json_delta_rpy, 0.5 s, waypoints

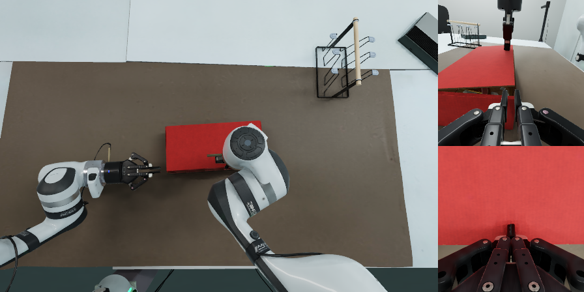R 523 -57 116, 0 0 -100, 7 -100 0, 0. L 485 210 103, 7 -99 -14, -99 -8 8, 13. Camera 458 11 882, 15 -2 -99, 1 -100 2

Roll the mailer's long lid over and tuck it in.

{"right": {"position": {"x": 1.7, "y": 1.3, "z": -8.0}, "rotation": {"roll": 0.2, "pitch": -0.3, "yaw": 0.0}}, "left": {"position": {"x": -4.9, "y": 7.2, "z": -6.0}, "rotation": {"roll": 1.6, "pitch": 1.1, "yaw": -0.5}}}
